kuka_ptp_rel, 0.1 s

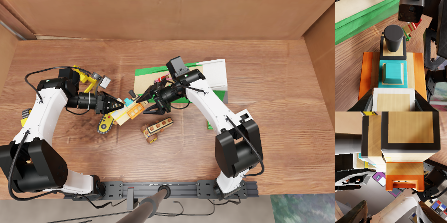R joints 25 109 86 -53 -68 57, 294 57 211, -28 89 -37, -54 -46 -70, 44. L joints 7 98 74 -70 61 40, 311 144 192, 8 -88 -48, -54 -44 72, 31. Camera 53 -33 850, 33 0 -95, -1 -100 0

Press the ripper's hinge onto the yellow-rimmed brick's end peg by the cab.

R: PTP_REL {A1 -0.27, A2 0.12, A3 0.33, A4 -0.85, A5 -0.10, A6 -0.69}
R: GRIP(44.6)
L: GRIP(0.0)
